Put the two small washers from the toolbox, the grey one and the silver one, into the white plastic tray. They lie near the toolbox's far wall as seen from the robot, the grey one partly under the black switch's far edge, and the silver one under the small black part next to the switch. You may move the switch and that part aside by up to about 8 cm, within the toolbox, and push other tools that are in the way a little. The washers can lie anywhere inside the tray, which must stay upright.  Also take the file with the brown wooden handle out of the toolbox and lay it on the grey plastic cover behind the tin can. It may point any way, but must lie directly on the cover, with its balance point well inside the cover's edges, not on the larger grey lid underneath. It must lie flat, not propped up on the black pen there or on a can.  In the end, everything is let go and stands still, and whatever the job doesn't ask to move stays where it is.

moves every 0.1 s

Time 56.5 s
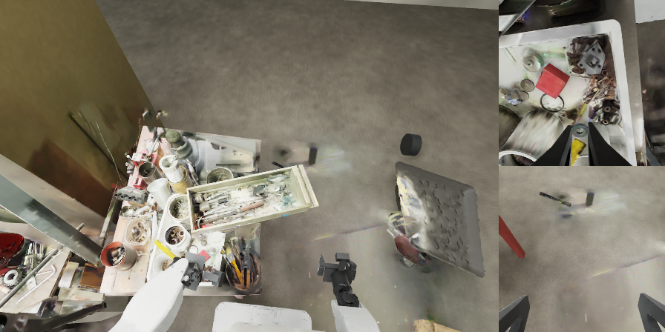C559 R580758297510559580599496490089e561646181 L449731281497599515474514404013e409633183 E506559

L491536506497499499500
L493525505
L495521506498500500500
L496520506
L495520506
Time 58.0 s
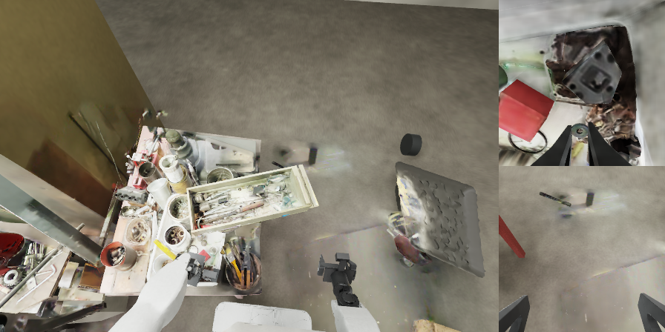C559 R580758297510559580599496490089e561646181 L446753284498599510474509404015e417639194 E506559

L500500502500500500508
hold
hold
hold
hold
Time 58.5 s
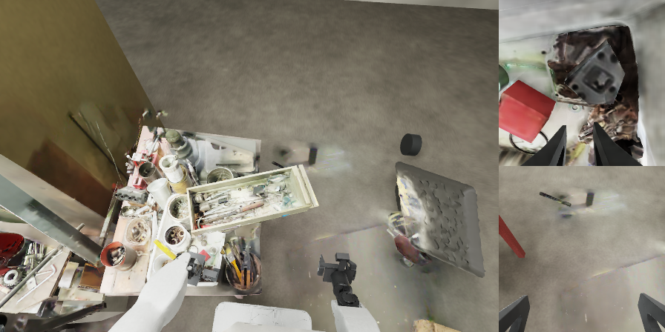C559 R580758297510559580599496490089e561646181 L446753285498600510474509404022e417639193 E506559

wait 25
L503476496501500500500
L506453493503500501500
L509440489504500501500
L503443486504500503500
L503443490504500502495
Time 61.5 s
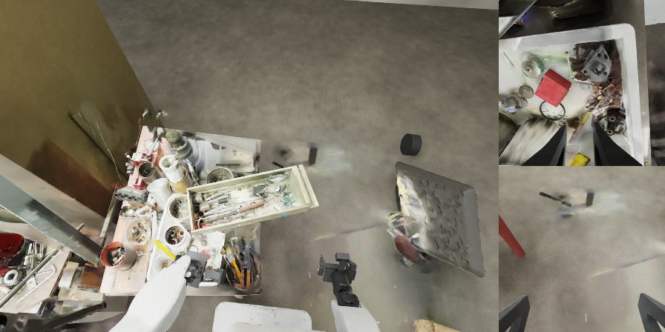C559 R580758297510559580599496490089e561646181 L451731283498599516475515404021e411634184 E506559

L507441494503500501495
L507440496503500501494
L506440498503501501494e477483494
L507440498503501501494e477484497
L505440498503501502500
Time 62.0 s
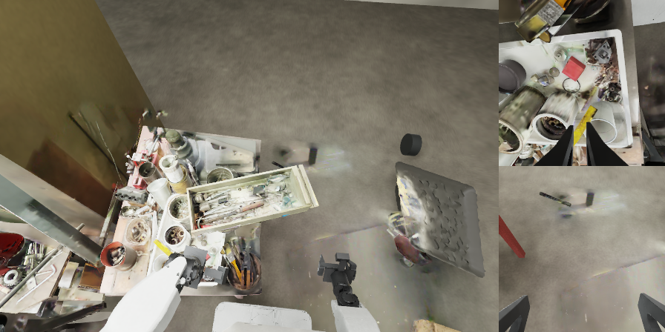C559 R580758297510559580599496490089e561646181 L455703282496598520475519405010e403628180 E506559

L508441502503500501500
L511442505503500501500
L514458517503497500495
L515472529503494499495
L516481534502493498500
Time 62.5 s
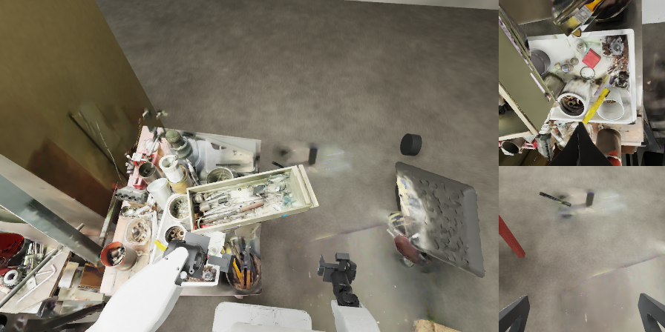C559 R580758297510559580599496490089e561646181 L460683288494597524479522405000e402629186 E506559

L519487536502493498500
L518494536502493498500
L517497538502492498500e520517535
L511497524501495498500e510509525
L511497525501495499500
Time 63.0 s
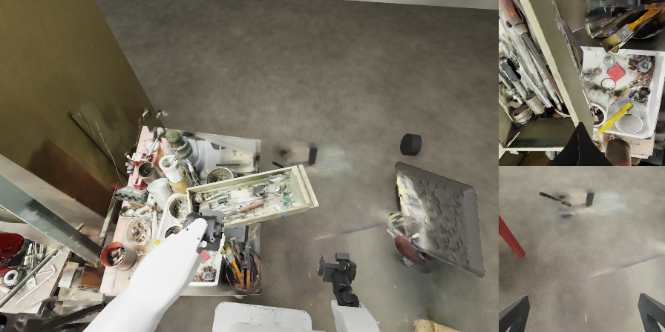C559 R580758297510559580599496490089e561646181 L468681303495597526490525404000e412638199 E506559

L512498528500494499500
L516498536500493498500
L514495526501495498500
L512496525501495499500
L514500526500494499500
